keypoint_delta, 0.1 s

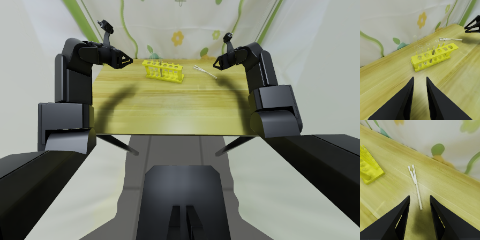R 216 338 556, -41 67 62, 83 -1 56, 42. L -238 270 476, 52 53 67, 79 0 -61, 26. Base. Camera 426, 0 87 49, 100 -1 0

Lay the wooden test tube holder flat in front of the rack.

R497529509502505496510505499 L500500500504500497496499503 B500500500
